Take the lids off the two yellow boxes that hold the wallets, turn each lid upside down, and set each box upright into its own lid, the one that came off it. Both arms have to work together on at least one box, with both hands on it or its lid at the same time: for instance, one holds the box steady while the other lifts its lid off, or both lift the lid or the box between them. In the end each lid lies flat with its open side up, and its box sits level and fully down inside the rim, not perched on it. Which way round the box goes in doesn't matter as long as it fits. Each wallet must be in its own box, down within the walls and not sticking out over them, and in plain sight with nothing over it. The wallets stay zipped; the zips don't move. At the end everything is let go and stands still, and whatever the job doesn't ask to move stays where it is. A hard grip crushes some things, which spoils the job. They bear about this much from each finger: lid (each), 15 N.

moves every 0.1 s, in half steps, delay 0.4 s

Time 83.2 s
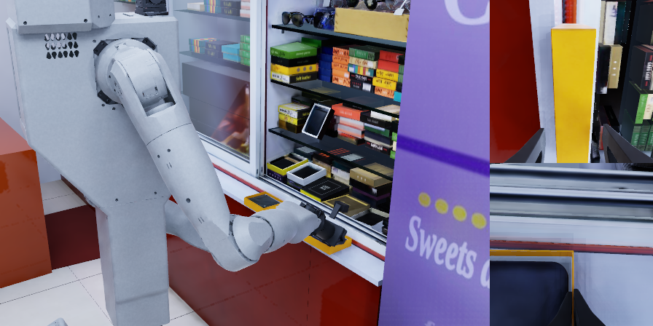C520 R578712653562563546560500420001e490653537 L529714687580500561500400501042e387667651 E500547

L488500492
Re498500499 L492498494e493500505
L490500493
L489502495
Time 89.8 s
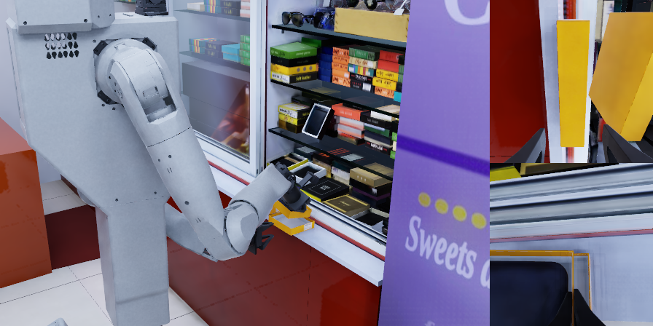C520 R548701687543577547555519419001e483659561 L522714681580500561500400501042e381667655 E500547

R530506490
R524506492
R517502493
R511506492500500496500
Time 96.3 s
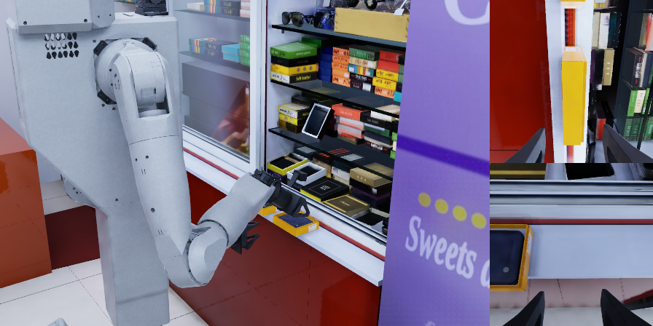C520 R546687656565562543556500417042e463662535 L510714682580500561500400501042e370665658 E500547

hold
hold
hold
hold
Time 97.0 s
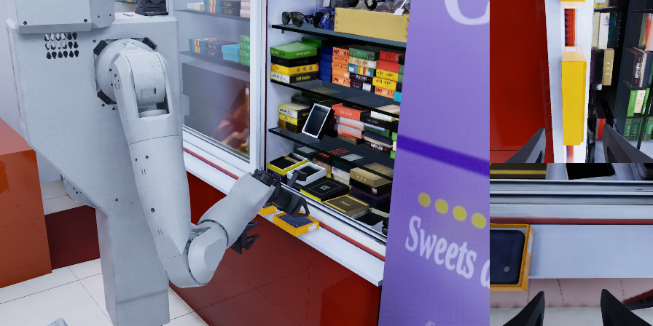C520 R546687656565562543556500417042e463662535 L510714682580500561500400501042e370665658 E500547

done
